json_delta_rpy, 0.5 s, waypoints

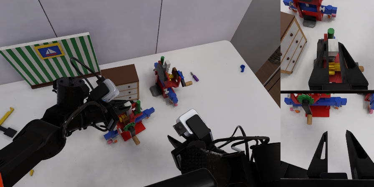R 187 -104 198, 72 23 -65, 31 -95 0, 26. L 315 0 181, 27 -83 -50, -95 -31 0, 14. Camera 58 25 663, 51 -13 -85, -26 -97 0

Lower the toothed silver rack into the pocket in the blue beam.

{"right": {"position": {"x": 0.0, "y": -0.1, "z": 0.2}}, "left": {"position": {"x": 0.3, "y": 0.9, "z": -13.5}, "rotation": {"roll": 0.2, "pitch": 0.4, "yaw": 0.4}, "grip": 0.00}}
